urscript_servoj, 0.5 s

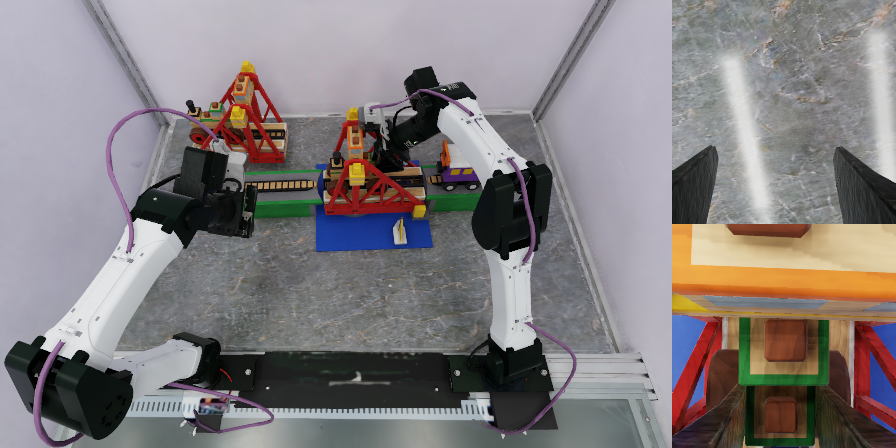R joints 17 131 125 -66 -48 -67, 439 -60 153, -3 77 -63, 100 4 0, 31. L joints -16 67 62 -50 -3 -5, 269 234 181, 56 -10 -82, -18 -98 0, 55. Camera -110 4 850, 49 3 -87, 1 -100 -3
servoj([0.2936, 2.2824, 2.1744, -1.1564, -0.8346, -1.1709]) # right
rq_move(162) # right
servoj([-0.2845, 1.1706, 1.0883, -0.8774, -0.0599, -0.0851]) # left
rq_move(92) # left

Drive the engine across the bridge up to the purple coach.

servoj([0.2974, 2.3200, 2.2049, -1.1503, -0.8079, -1.1537]) # right
rq_move(204) # right
rq_move(90) # left
